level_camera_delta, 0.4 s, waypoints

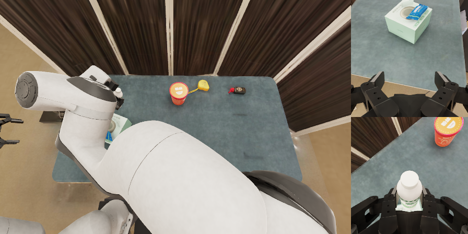R -244 525 287, 13 89 44, 78 18 -59, 34. L -695 616 160, 64 76 12, 19 0 -98, 85. Camera 833, 1 94 35, 100 -1 0

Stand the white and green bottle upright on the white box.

R380538483514483477490 L500500500
